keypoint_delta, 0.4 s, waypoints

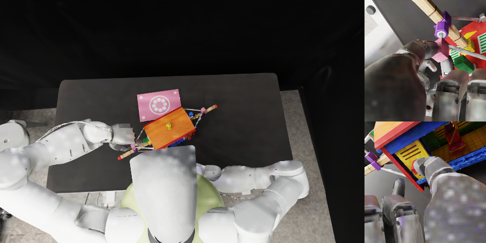R -46 1117 221, -64 -17 75, 76 -27 59, 26, tips -41 -75 199, -37 -107 197, -20 -74 103, 1 -77 96, 20 -84 87. L -201 1055 257, 10 99 -5, 86 -6 51, 13, tips -41 82 195, -40 104 196, -20 74 102, 0 76 96, 18 82 86. Camera 1217, 1 94 33, 100 -1 0

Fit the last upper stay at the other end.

R500500499497501498504499504t500499500i500501500m500500500 L500505499488500494511499508t500500500i500500500m500500500
